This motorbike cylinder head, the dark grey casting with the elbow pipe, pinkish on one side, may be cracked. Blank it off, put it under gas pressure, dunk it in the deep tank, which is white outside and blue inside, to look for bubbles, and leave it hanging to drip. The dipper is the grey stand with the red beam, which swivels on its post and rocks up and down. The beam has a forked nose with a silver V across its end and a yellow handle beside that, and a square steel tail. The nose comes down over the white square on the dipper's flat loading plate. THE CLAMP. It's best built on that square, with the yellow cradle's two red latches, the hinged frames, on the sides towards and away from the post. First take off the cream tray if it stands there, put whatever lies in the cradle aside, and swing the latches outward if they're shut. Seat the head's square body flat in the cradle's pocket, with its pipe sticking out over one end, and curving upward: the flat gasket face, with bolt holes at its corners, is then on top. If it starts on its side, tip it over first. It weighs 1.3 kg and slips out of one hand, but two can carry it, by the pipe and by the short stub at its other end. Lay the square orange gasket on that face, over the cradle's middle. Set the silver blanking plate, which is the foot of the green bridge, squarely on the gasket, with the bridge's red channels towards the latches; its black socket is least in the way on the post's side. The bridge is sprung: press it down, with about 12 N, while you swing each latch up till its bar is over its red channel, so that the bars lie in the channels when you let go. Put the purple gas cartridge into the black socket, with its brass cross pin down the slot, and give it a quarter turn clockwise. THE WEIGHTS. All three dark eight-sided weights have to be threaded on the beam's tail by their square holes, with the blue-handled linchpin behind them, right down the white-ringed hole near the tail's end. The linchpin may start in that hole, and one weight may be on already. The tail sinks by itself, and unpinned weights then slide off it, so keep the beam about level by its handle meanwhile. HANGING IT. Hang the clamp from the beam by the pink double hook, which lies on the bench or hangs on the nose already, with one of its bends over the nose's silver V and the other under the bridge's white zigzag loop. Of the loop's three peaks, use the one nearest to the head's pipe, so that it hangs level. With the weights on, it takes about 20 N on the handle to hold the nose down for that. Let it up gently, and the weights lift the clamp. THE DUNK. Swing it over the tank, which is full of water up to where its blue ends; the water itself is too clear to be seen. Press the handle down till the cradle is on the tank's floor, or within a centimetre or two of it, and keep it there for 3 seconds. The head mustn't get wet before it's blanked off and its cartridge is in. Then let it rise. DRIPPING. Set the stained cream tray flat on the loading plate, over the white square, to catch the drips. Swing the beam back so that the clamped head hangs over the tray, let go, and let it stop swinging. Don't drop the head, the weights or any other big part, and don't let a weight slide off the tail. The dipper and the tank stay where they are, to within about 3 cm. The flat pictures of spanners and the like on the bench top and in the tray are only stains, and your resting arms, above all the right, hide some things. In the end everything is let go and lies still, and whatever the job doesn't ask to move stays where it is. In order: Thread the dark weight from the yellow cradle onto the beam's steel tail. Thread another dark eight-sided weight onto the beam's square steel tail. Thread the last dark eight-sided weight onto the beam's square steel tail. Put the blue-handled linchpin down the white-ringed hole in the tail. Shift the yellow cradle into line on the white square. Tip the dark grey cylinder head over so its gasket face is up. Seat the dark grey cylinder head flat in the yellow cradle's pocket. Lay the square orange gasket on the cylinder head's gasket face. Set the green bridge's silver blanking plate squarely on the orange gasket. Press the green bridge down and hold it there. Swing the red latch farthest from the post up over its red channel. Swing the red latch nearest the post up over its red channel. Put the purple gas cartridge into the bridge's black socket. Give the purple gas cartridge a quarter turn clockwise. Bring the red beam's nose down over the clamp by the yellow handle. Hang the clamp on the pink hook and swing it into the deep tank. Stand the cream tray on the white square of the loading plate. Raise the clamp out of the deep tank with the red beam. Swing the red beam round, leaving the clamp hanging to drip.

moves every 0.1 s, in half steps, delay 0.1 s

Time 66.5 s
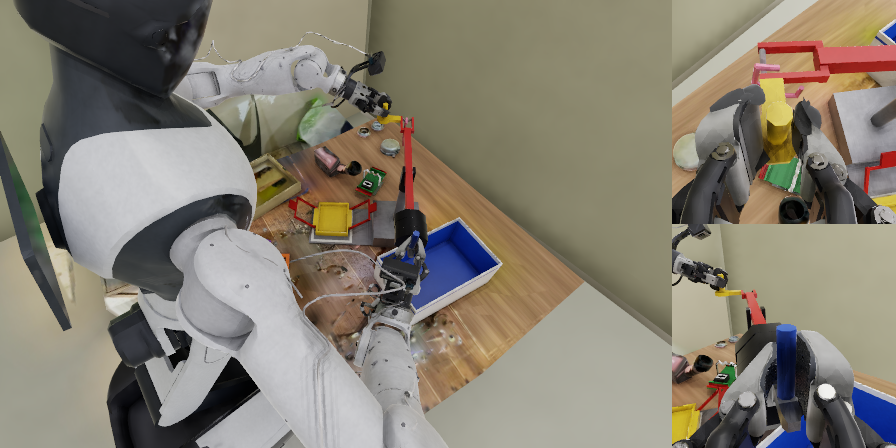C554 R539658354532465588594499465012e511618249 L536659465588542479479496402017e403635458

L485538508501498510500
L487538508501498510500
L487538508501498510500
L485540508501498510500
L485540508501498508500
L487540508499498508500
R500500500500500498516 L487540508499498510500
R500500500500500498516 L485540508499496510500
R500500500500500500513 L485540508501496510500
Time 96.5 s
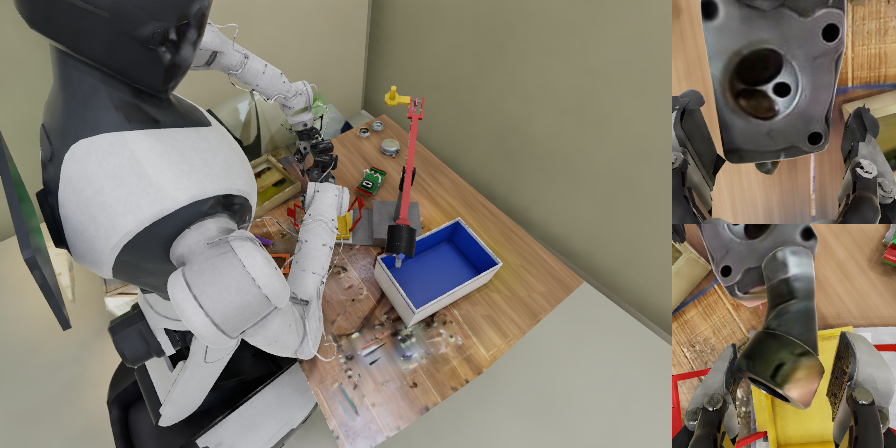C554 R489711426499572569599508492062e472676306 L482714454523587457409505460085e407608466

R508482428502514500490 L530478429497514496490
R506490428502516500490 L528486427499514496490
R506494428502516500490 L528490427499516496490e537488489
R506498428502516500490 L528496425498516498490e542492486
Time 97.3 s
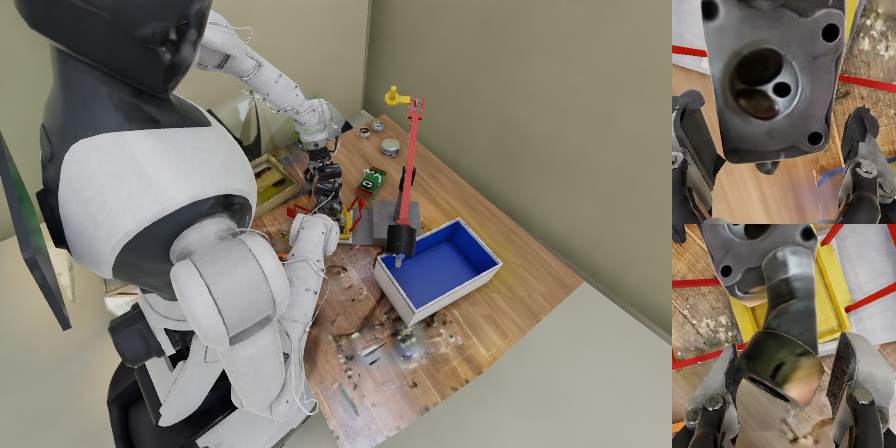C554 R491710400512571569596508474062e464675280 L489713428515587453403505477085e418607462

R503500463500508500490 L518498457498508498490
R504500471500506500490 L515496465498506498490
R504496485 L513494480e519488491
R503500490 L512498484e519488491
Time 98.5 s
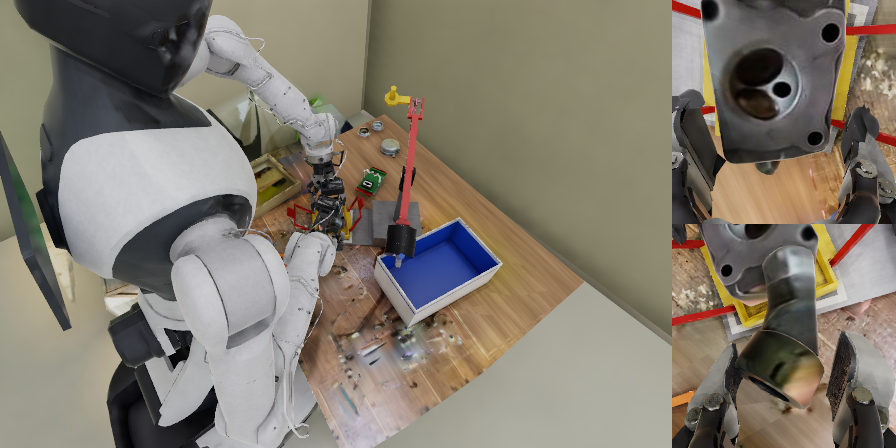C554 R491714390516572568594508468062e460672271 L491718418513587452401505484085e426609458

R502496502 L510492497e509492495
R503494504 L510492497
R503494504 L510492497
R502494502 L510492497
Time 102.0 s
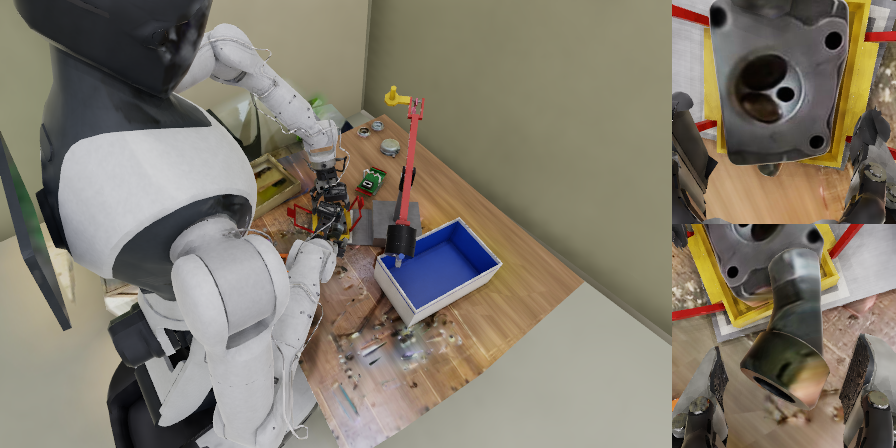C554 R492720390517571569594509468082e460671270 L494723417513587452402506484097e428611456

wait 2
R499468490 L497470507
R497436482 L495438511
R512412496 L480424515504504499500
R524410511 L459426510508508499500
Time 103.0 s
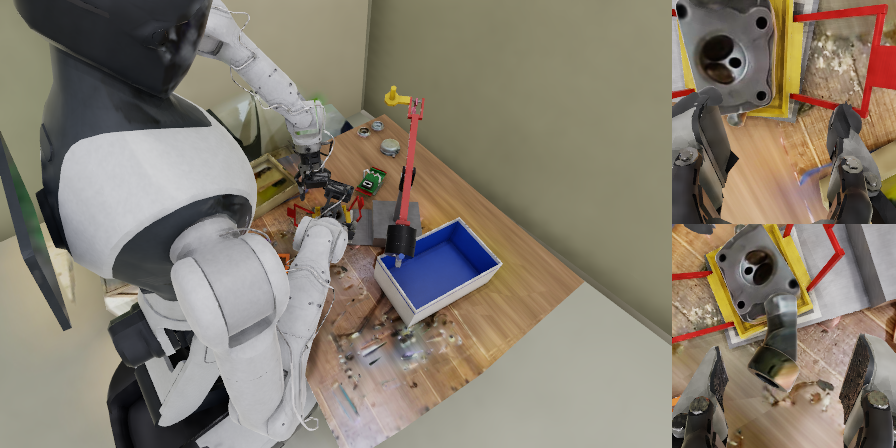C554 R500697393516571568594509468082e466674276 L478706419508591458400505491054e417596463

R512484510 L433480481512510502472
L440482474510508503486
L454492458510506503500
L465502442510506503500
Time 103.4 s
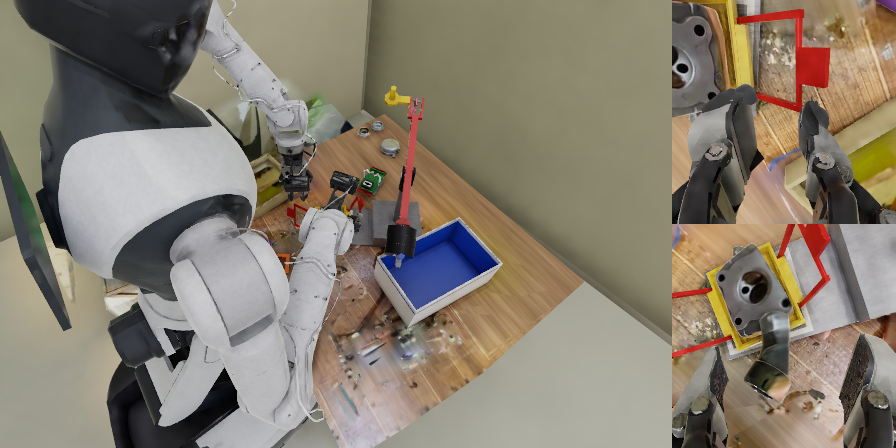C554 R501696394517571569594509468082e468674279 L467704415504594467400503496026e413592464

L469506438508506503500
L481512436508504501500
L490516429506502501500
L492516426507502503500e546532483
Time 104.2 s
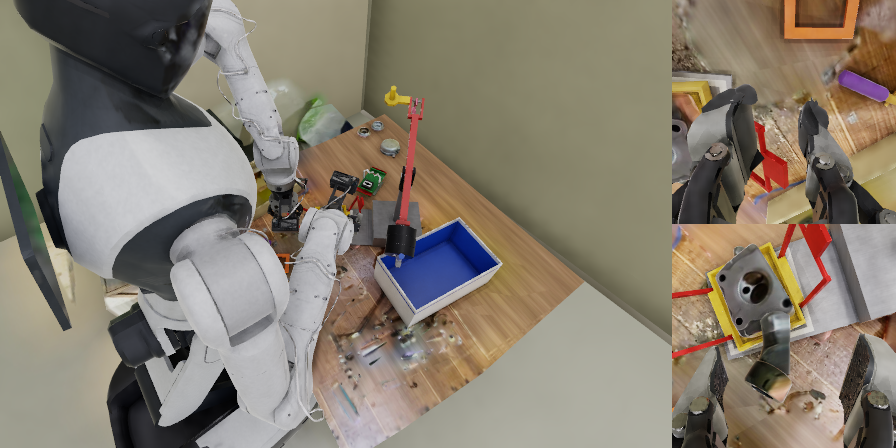C554 R501696394517571569594509468082e468674279 L461710391500597477400500498026e427598458

Re514498496 L497508464502502500500
L499508468504500499500
L497508464
L498506472502500500500
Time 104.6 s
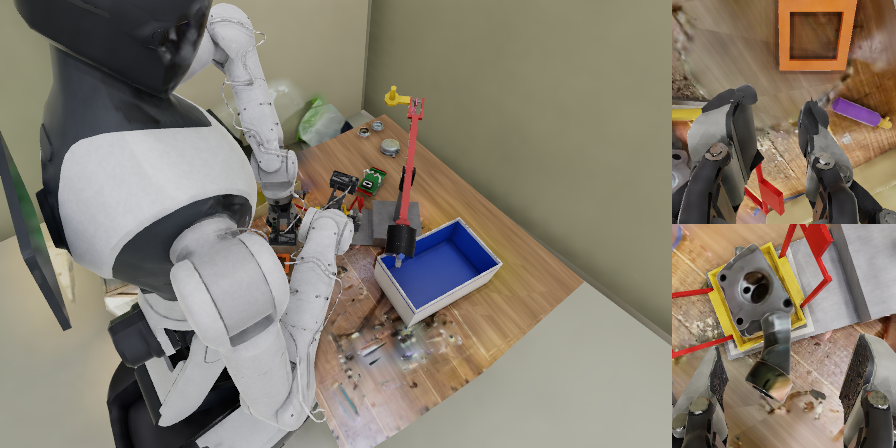C554 R501695394517571569594509468082e469674278 L460712384500598479400500499026e433601454

L501506478
L501504482502500500500
L502504486
L502504486
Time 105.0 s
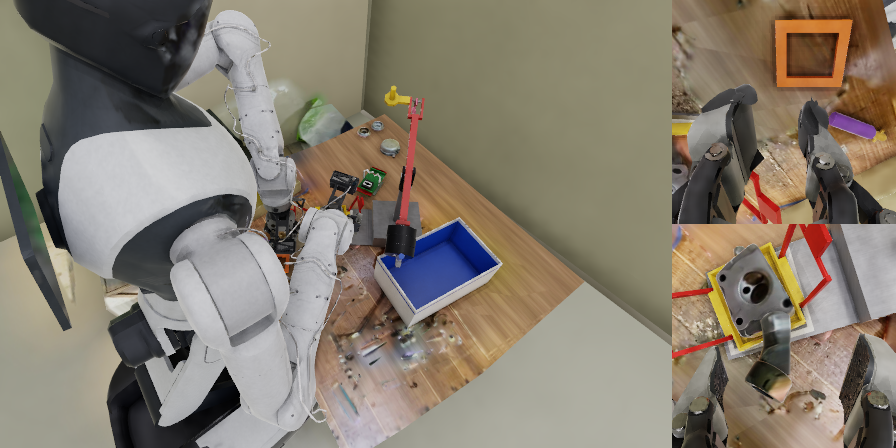C554 R501696394517571569594509468082e469674278 L460713380500598481400500499026e437603451

L502504486502500500500
L502502486
L503500490e504512497
Re512498496 L501500496e498510500
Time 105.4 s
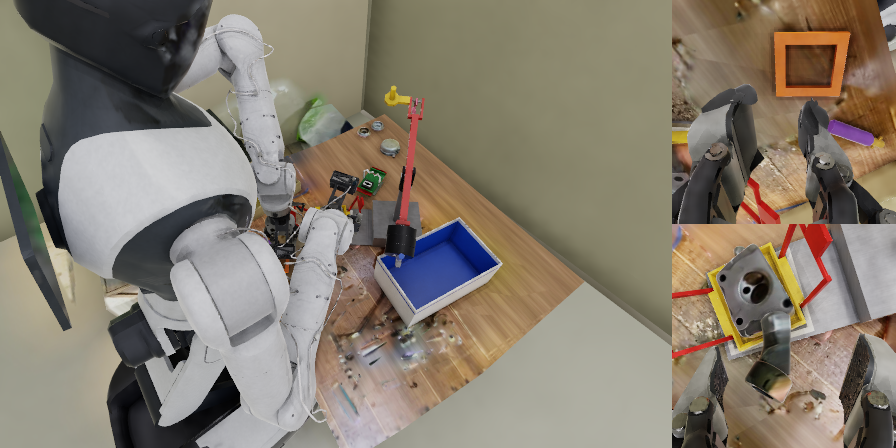C554 R501695394517571569594509468082e470674278 L460714377500598482400499499026e438605449

Re512498496
hold
hold
hold
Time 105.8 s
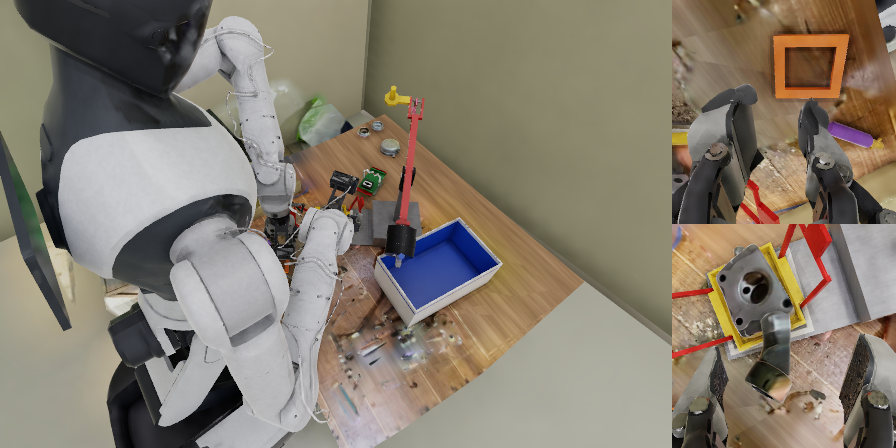C554 R501695394517571569594509468082e471674278 L459714377500598482400499499026e438607449

L504528497
L501552496
L495544497
L495536497
L501534496
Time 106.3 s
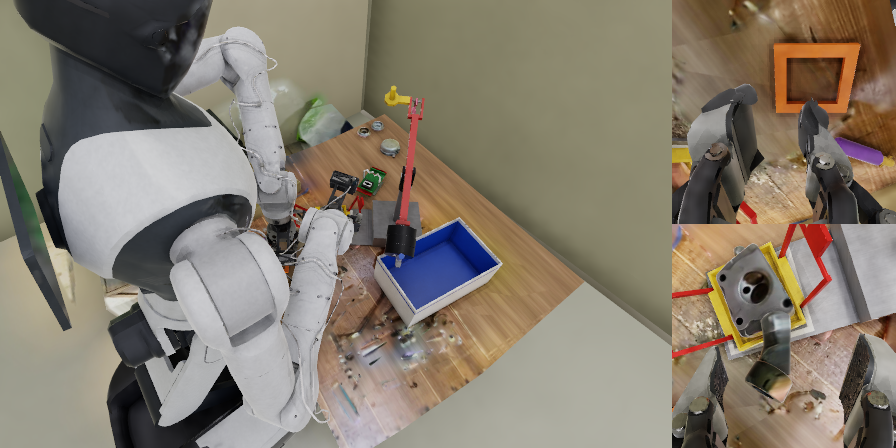C554 R501696394517571569594509468082e471674278 L460722377500598482400500499026e439611447

L497536496500498502500
L497528496
L498522498
L500518498e496520499
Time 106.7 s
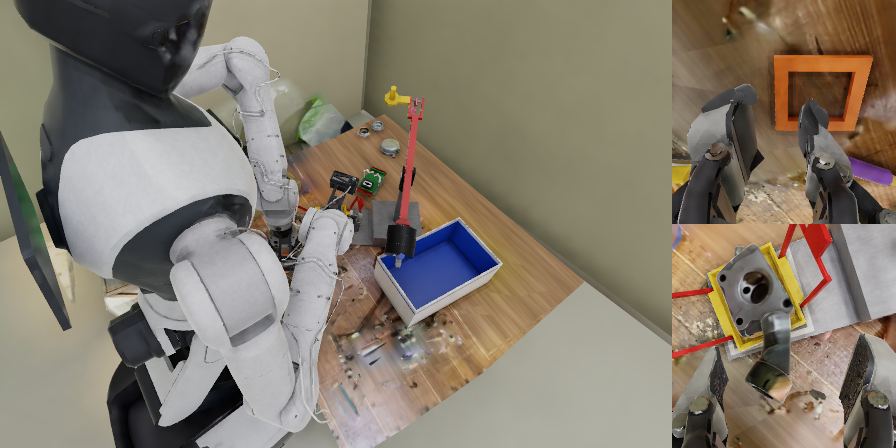C554 R501695394517571569594509468082e471674278 L460727376500598482400499498026e440615446

L500516498e496520499
L499514496
L500514498
L500514498
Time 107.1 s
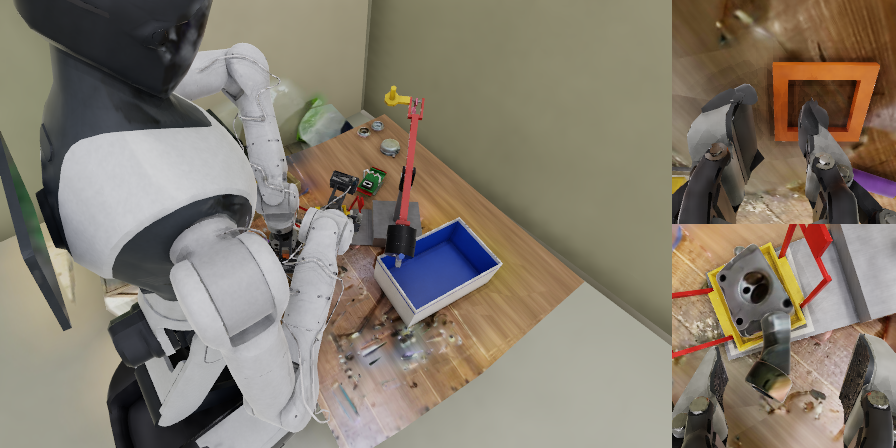C554 R501695394517571569594509468082e471674278 L460730376500598482400499498026e439618445

L498512498
L500506498500502502474
L500502498500500500474
L500500500500500500486
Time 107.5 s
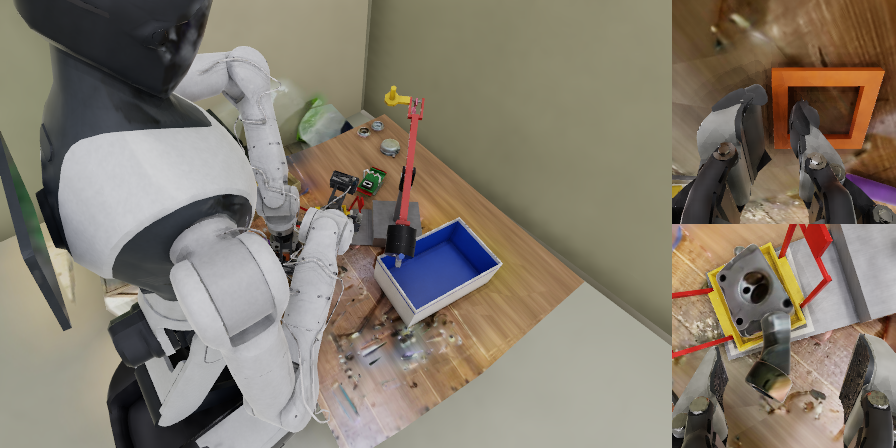C554 R501695394517571569594509468082e471674278 L460732376499598482400499499009e440619445

L500500500500500500492
L500500500500500500493
L500500500500500500492
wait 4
R508456489501498508500 L502468502
R519412477504496516500 L507436505
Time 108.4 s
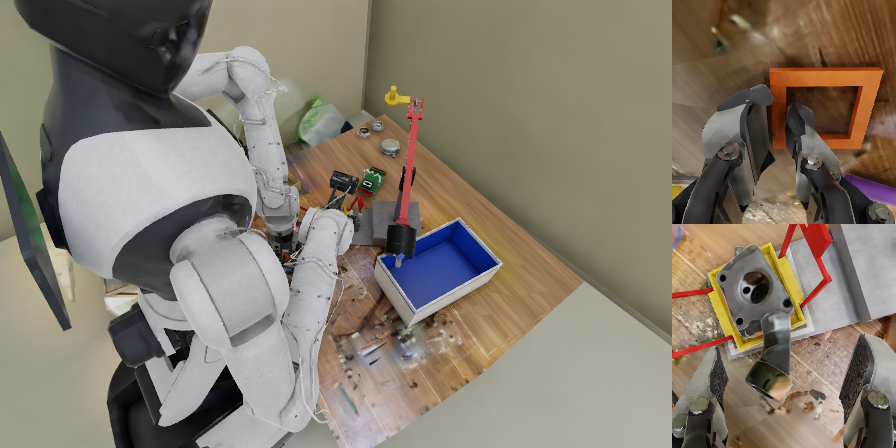C554 R500694393513572568594513469082e473673278 L459730376498598482400498498009e439616446

R535382475508496515500 L527408518
R536386473506496515500e577484513 L539398531
R542390466506496513500e587474502 L550394541e467436537
R549394459505496509500 L550394541501498496492e463444536
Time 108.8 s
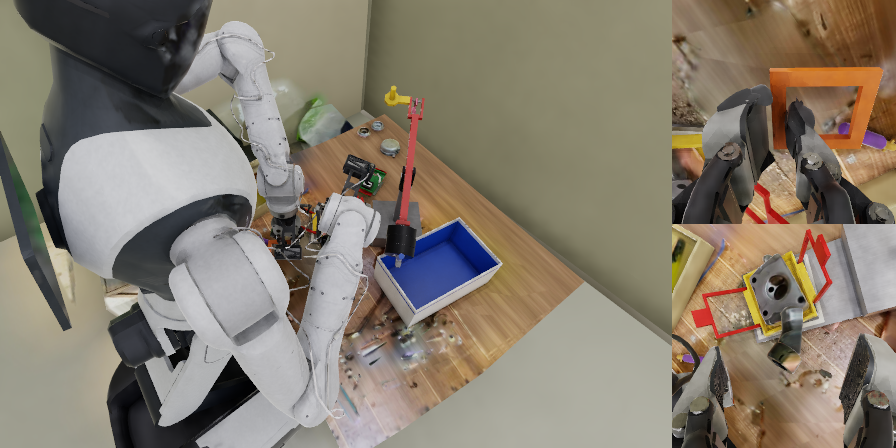C554 R504675388502570571593525473082e481672280 L464714380498598482400497499009e437607450

R550422454507500503500 L545410534
R551450450505504495500e537464450 L538424529
R545468447e529462437 L534432527500498498492
R531482463 L525456519
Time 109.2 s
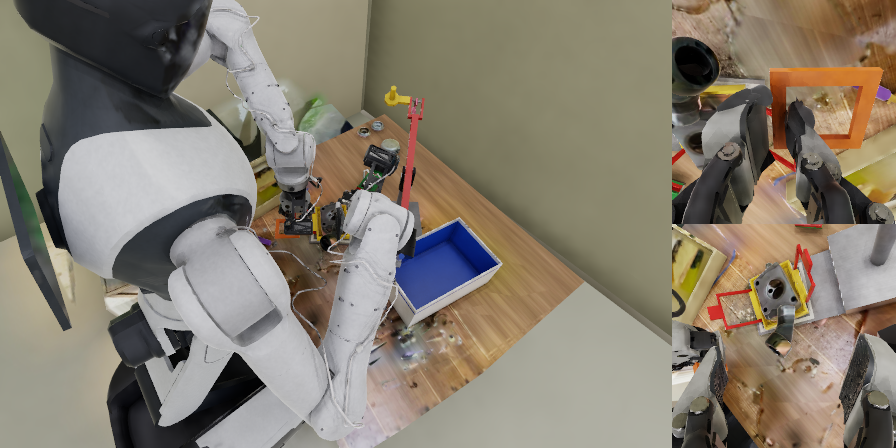C554 R512660379499567574592529475082e492666275 L471697386499598482400498498009e432597454

R535494463501502492500 L530462524
R539504450503502490500e485466425 L535456533
R548506439503506490500e481456410 L550446541
R530508457499504492500 L534464525e489492506
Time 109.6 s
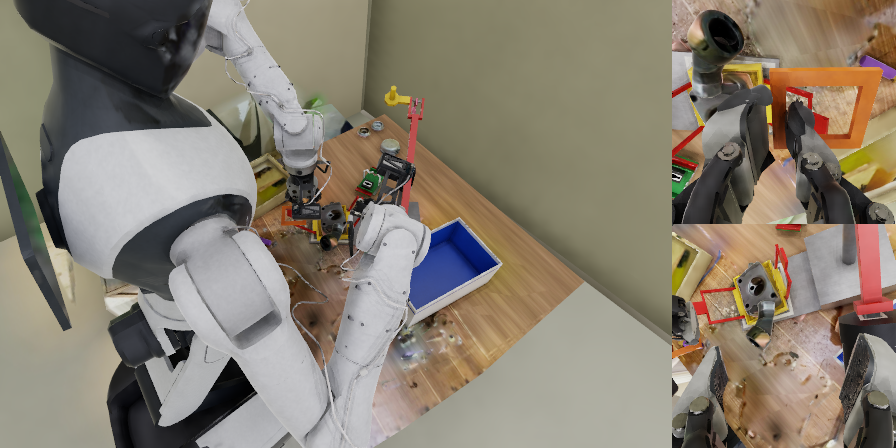C554 R521659369505565575594524474082e491660263 L478687392499598482400498497009e429592456

R527518460499504492500 L536492529502496498492e495512505
R534524453500504488500e464470443 L542512538
R542532441498506488500e454466436 L555518549
R525526460497504492500 L535512529
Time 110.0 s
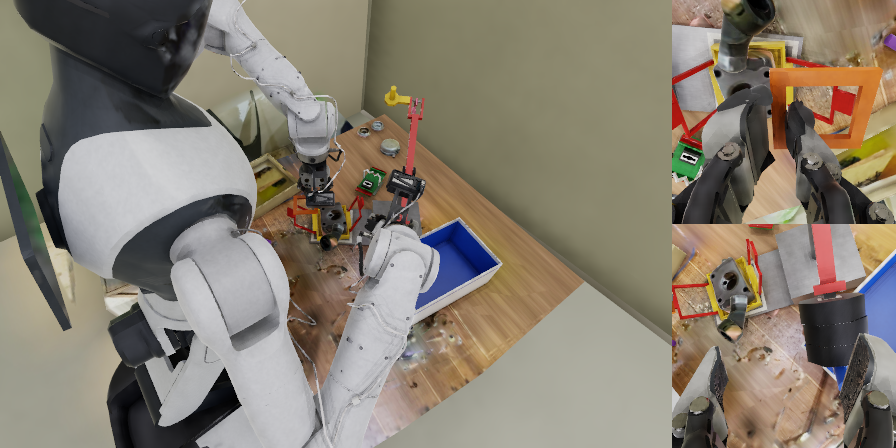C554 R527661363511564576594517472082e486656254 L485687398500598483400499496009e429593456

R520536469497504496500 L528526524498496500492
R521548467497502494500e461494479 L532542528
R528560458495504495500e456494478 L540554537
R518542471495504497500 L523536521
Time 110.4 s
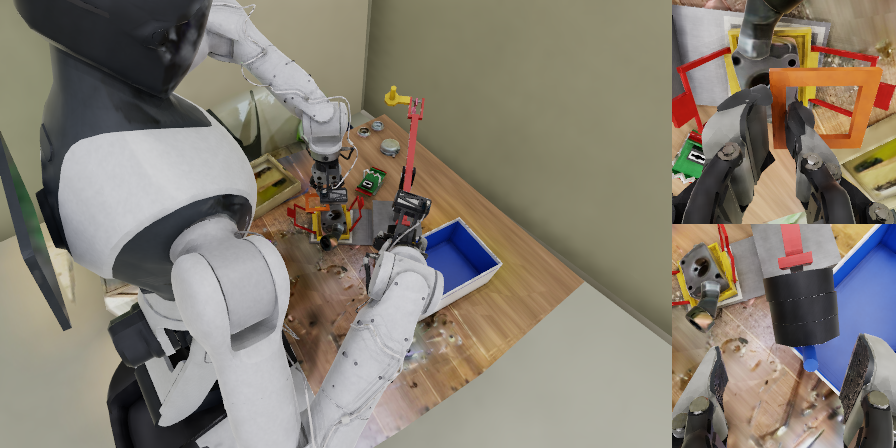C554 R532669356516565575595511470082e480654248 L492693404500598482400499495009e431597455

R510548482 L521538521
R506562487496502499500 L530548526e522522483
R502574484492502501500 L533556532500496500492e525524480
R499550490 L521540523
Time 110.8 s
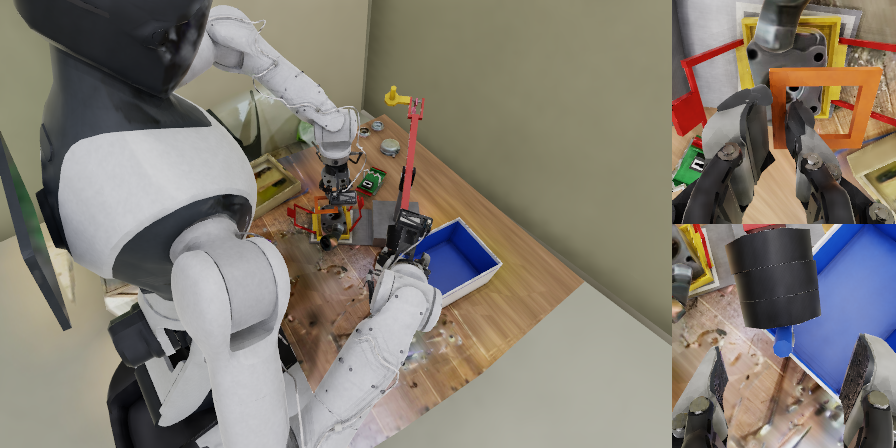C554 R535679352519566572594508468082e475654247 L498702409501598481400499494009e434603453

R499542494496500503500 L508530513
R497540496496500503500 L505526505
R495540497 L503526504e514502488
R496532499496500503500 L503522504e516494486
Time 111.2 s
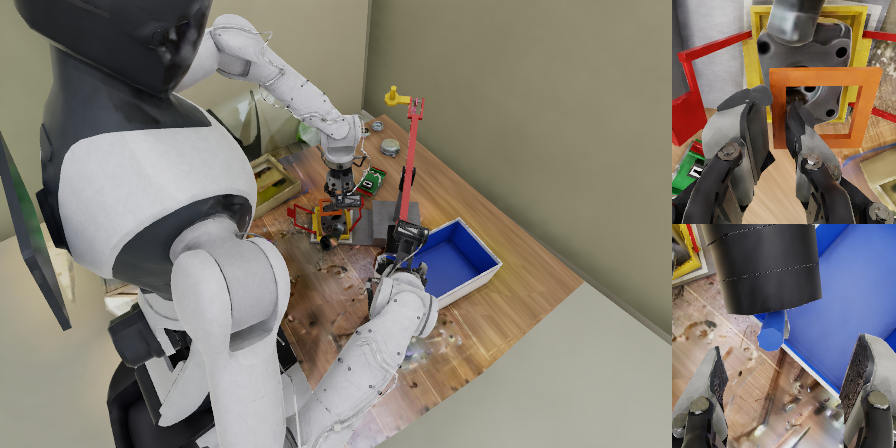C554 R535687351518568571594508468082e473654247 L500708412501598481400499493009e436606451

R498528498 L503516508
R500520500 L503512508
R500516498 L503510504
R498514498498500500500 L500510502e511492490
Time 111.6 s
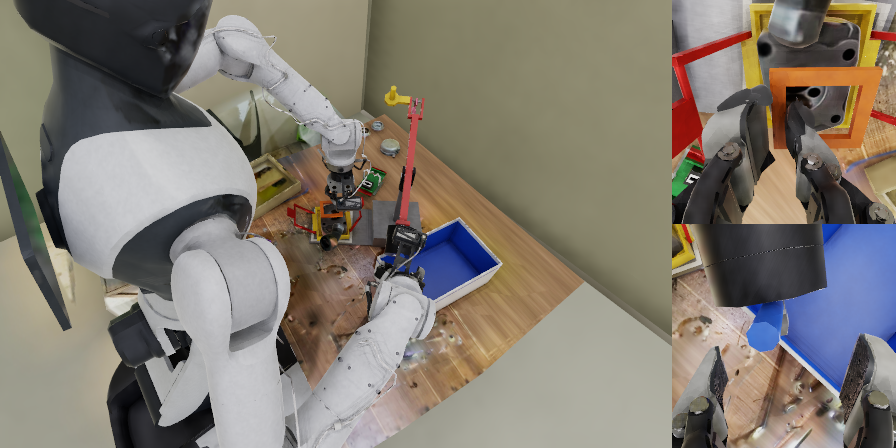C554 R535692351518570570594509467082e472655247 L501711412501598482400499493009e438605449

R498516498 L500510502e514488488
R498518498 L503508506
R500514500498500502500 L503506506
R498508500 L502504502
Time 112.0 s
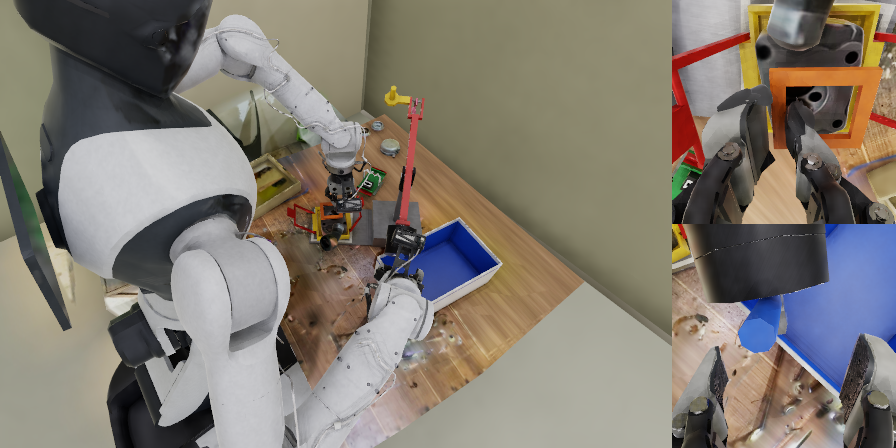C554 R535695351517570569594509467082e472655248 L501713413500598482400499493009e440604448

hold
hold
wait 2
L500506500
L500512500502500502493
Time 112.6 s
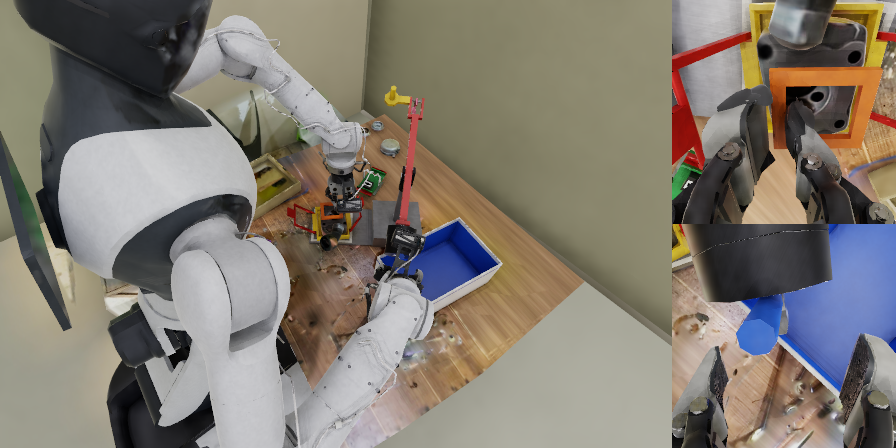C554 R535695351517571569594509467082e472655248 L501713413500598482400499493009e440605447

L498514500
L498512500
L498510502e512490488
L500510500502502500492e514488486
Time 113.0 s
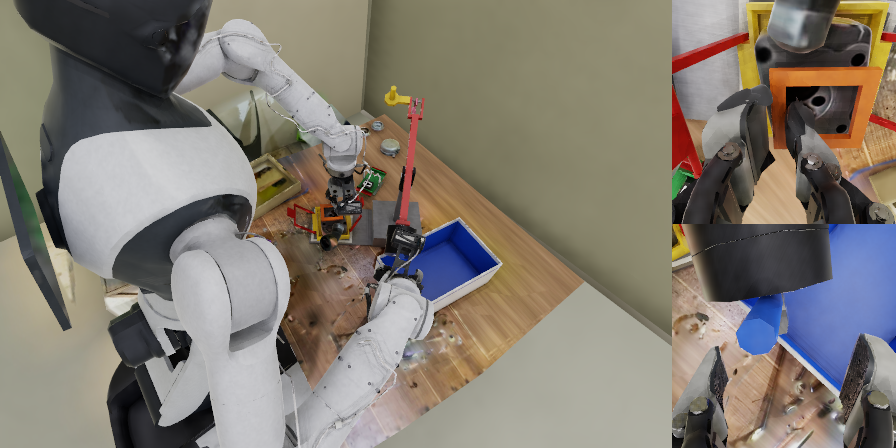C554 R535695351517571569594509467082e472655248 L501716412500598482400498493009e441606446

L501504504504502499514
L503500504502500500511
L501500504500500500509
hold
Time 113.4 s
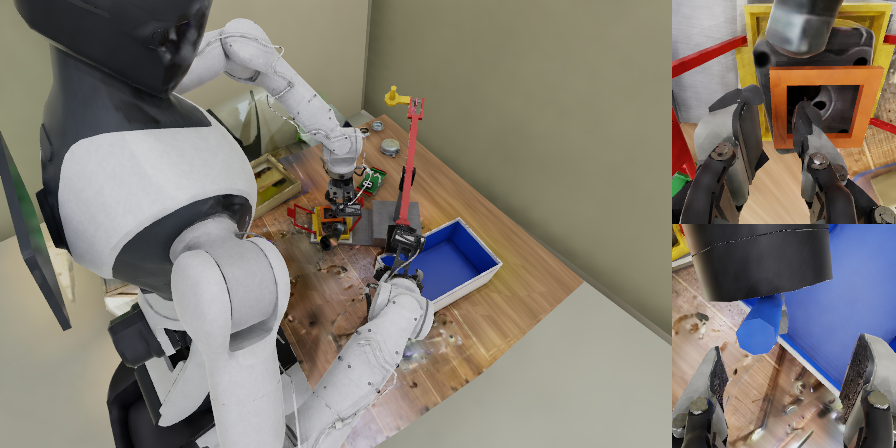C554 R535695351517571569594509467082e472655248 L501717413500599483400499494019e442605445

hold
hold
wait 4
L501468504500498500500
L501434508500496500500
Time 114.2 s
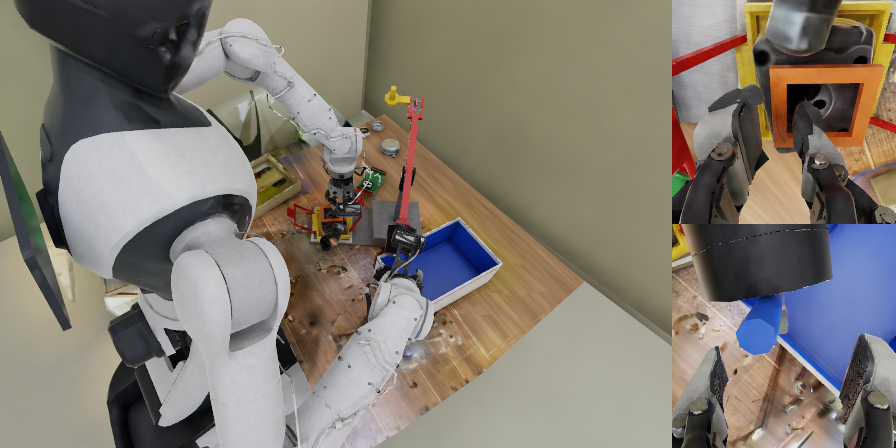C554 R535695351517571569594509467082e472655248 L501716413499599483400498494019e442604445

L509432533501486496500
L510450555501476494500
L504470554501478496500
L506478556501476494511
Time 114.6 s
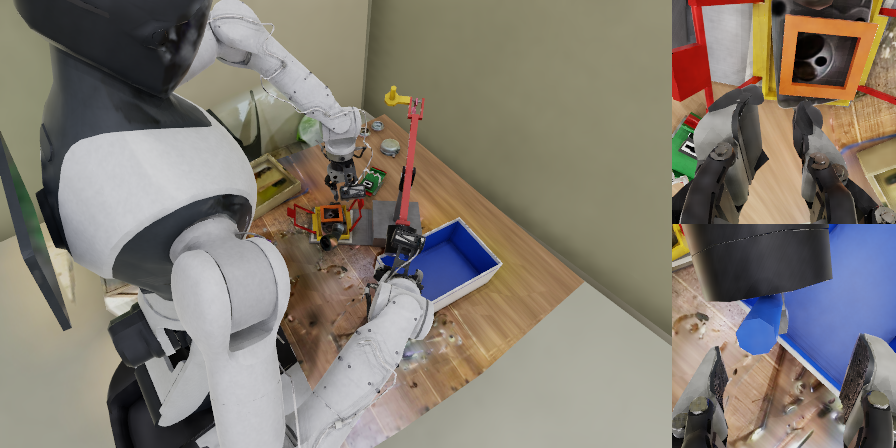C554 R535695351517571569594509467082e472655248 L502705420503599483402500482019e437597450

L509482561499472494512
L506486556499478496508
L516490554501474494500
L525492559501466494500
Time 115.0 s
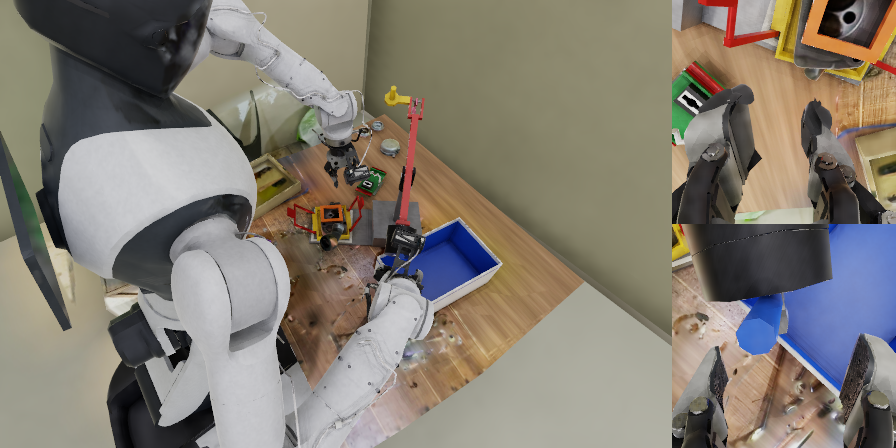C554 R535695351517571569594509467082e472655248 L503702431510598484406504466030e433595454

L518494544501478496500
L526502539499478496500
L536506543499470494500
L552510553501462492500
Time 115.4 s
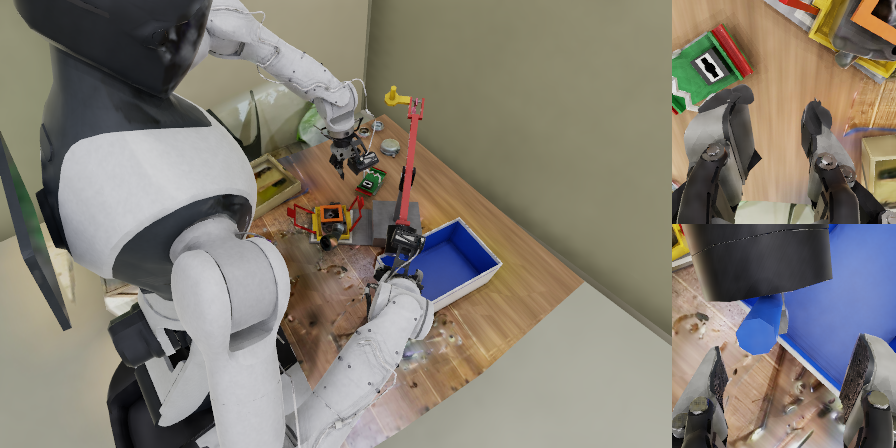C554 R535695351517571569594509467082e472655248 L509701441516598486415507448030e432596454

L557514546501464494500
L534512525499478496500
L531510522499480496500
L536510525499478496500
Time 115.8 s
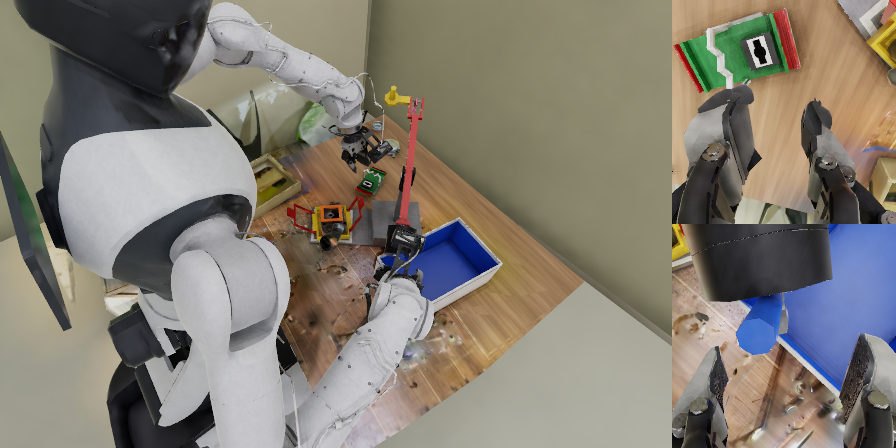C554 R535695351517571569594509467082e472655248 L518703450523597491429510430030e435601452

L538510527501478496500
L522508513500486498500
L518506510500490498500e505522493
L520506511500488498500e505524493
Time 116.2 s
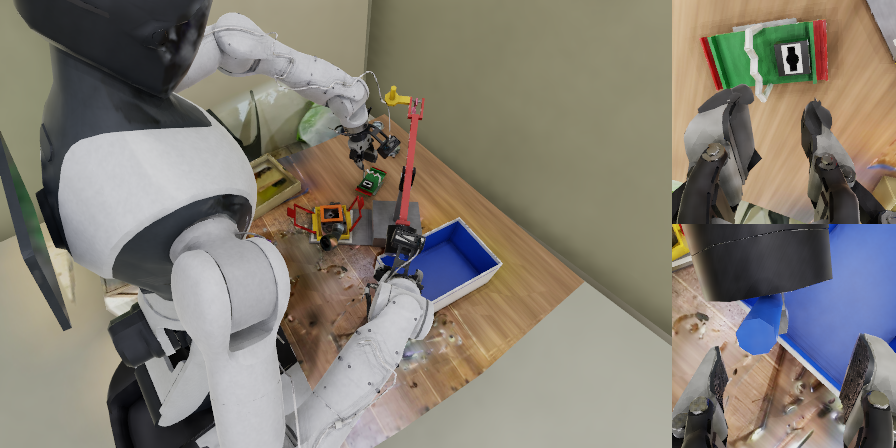C554 R535695351517571569594509467082e472655248 L523704454525597494437512423030e438605450

L520508509499488496500
L517506506500490498500
L513504506498492498500
L513504506500494498500
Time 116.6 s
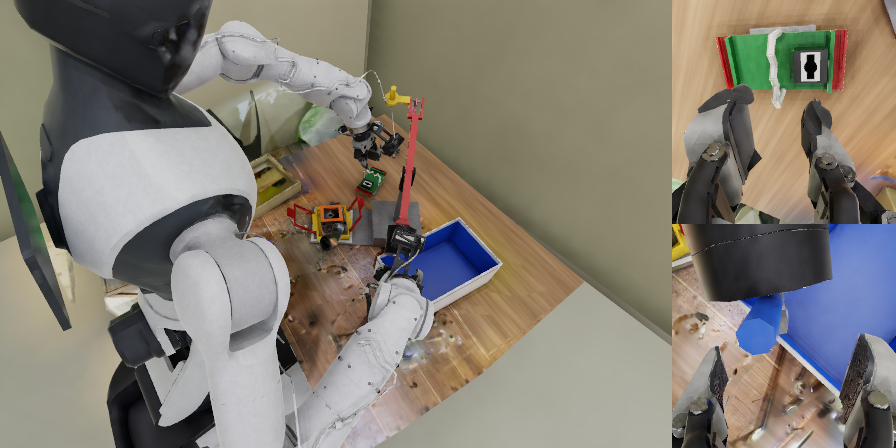C554 R535695351517571569594509467082e472655248 L526705456527596496444513418030e439608448

L511504507500494498500
L510504503500494498500
L509504505500494500500
L506504501
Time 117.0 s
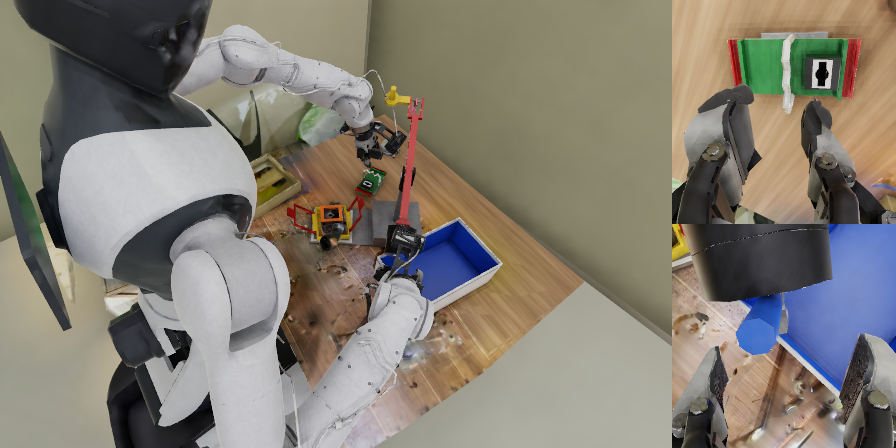C554 R535695351517571569594509467082e472655248 L529706458528596497448513416030e440610447

L504502497
hold
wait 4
L501522496
L503538495498500500500
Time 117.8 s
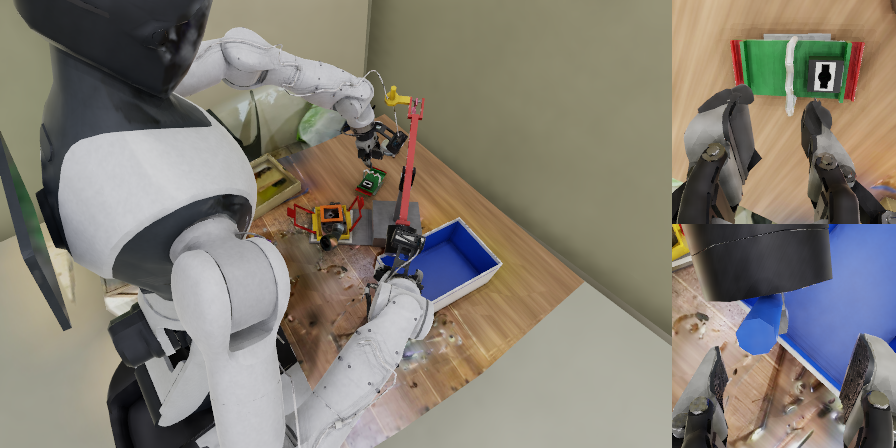C554 R535695351517571569594509467082e472655248 L529707458529596497448513415030e441612445

L501544494
L502534500498498500500
L502528500
L502522502
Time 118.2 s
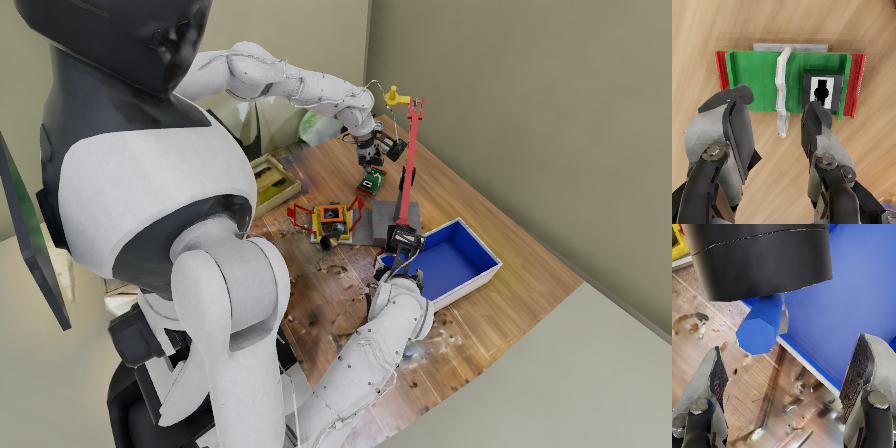C554 R535695351517571569594509467082e472655248 L530714457528596496449511415030e443617441

L500518502
L500516502
L500514502
L502514500
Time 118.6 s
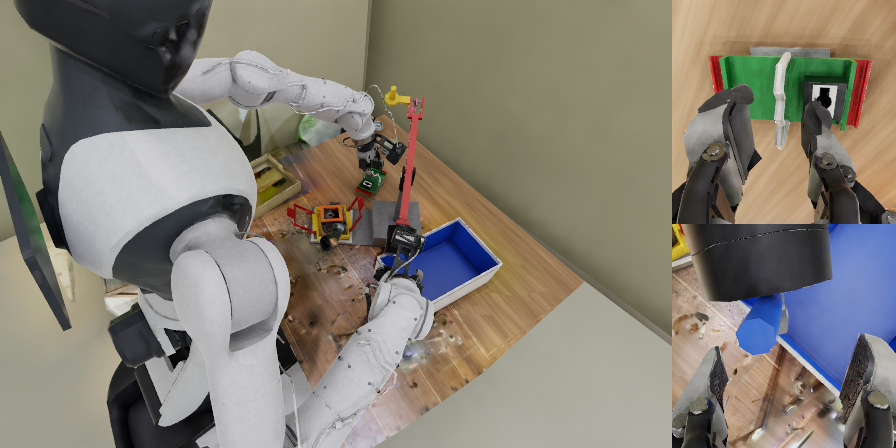C554 R535695351517571569594509467082e472655248 L530717457528596496449511415030e444620439

L502514500
L500510500
L498504502500500500470
L501500504500500500470
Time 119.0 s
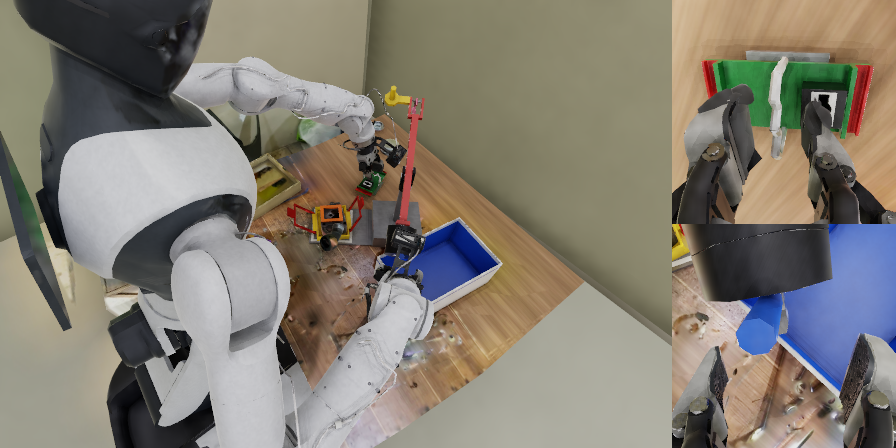C554 R535695351517571569594509467082e472655248 L530719456528596495449511415019e445622437

L500500502500500500482
L500502502500500500494
L500502502502500500494
L500502500502500500494
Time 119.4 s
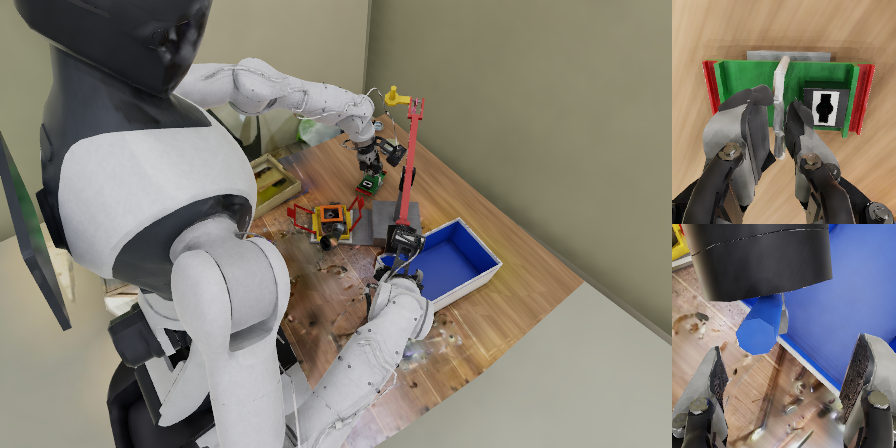C554 R535695351517571569594509467082e472655248 L530719457528596495449511415007e445622436

hold
hold
hold
hold
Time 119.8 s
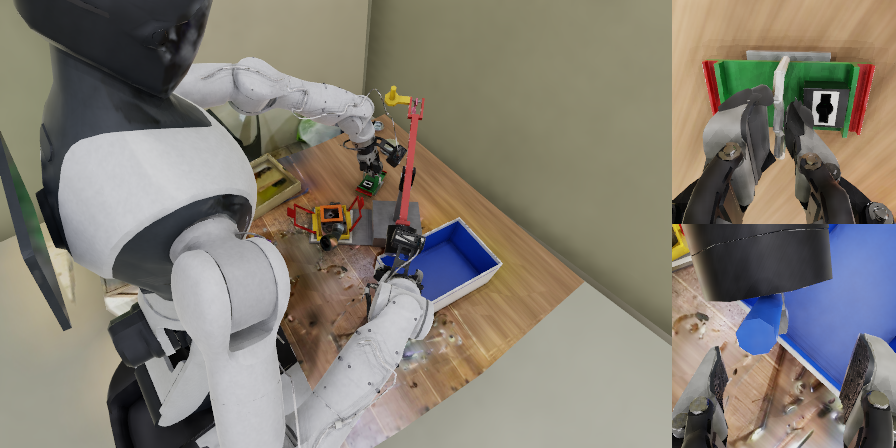C554 R535695351517571569594509467082e472655248 L531719457528596496449512415007e445621437

L484476504500494500494
L471450506500486500494
L460446514500474502494
L462452516500466502494
